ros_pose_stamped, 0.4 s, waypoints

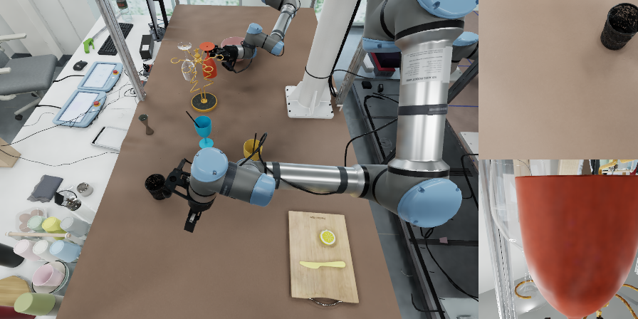R 563 -74 264, 74 59 33, -62 78 -1, 46. L 516 820 276, 23 0 -97, -25 -97 -6, 87. Camera 375 1109 1021, 1 -56 -83, -100 -3 1
right_pose: {position: {x: 0.5631, y: -0.0739, z: 0.2641}, orientation: {x: -0.193, y: 0.545, z: 0.265, w: 0.772}}
right_gripper: {position: 0.0456}
left_pose: {position: {x: 0.5159, y: 0.8200, z: 0.2762}, orientation: {x: -0.984, y: 0.130, z: -0.117, w: 0.015}}
left_gripper: {position: 0.0874}

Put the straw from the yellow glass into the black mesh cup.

right_pose: {position: {x: 0.4501, y: -0.1617, z: 0.2658}, orientation: {x: -0.192, y: 0.544, z: 0.266, w: 0.772}}
right_gripper: {position: 0.0459}
left_gripper: {position: 0.0875}
